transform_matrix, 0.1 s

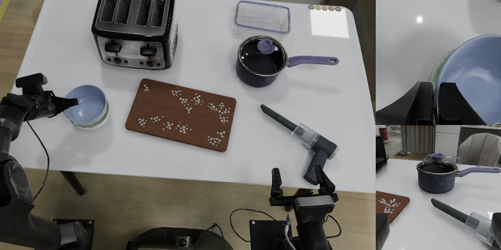R 181 -272 176, 99 10 -13, 10 -99 4, 87. L 380 384 98, 53 -10 -84, 12 -97 20, 3. Camera -4 5 873, 40 0 -92, 4 -100 2
right matrix: 0.130 0.104 0.986 0.181 0.054 -0.994 0.098 -0.272 0.990 0.041 -0.134 0.176; gripper: 0.087
left matrix: 0.837 0.123 0.534 0.380 0.207 -0.973 -0.101 0.384 0.507 0.195 -0.839 0.098; gripper: 0.003

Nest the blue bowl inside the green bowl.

right matrix: 0.130 0.104 0.986 0.181 0.055 -0.994 0.098 -0.272 0.990 0.041 -0.135 0.176
left matrix: 0.857 0.131 0.498 0.373 0.224 -0.966 -0.132 0.378 0.463 0.224 -0.857 0.066; gripper: 0.000
